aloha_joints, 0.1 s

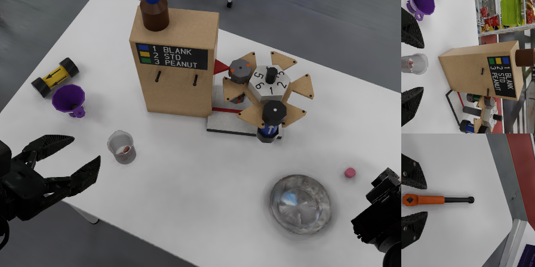R joints -18 -21 16 -98 -65 41 -65, 567 -285 57, 63 -33 -71, -46 -89 0, 37. L joints 58 20 36 -158 38 39 -4, 317 305 189, 85 -14 -50, -17 -99 -1, 61. Camera 158 -4 826, 39 19 -90, 43 -90 0
[1.009, 0.349, 0.622, -2.754, 0.663, 0.675, -0.072, 0.66, -0.319, -0.362, 0.271, -1.703, -1.140, 0.708, -1.134, 0.39]

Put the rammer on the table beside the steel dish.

[1.012, 0.348, 0.619, -2.756, 0.662, 0.671, -0.069, 0.65, -0.329, -0.361, 0.283, -1.667, -1.123, 0.688, -1.106, 0.38]
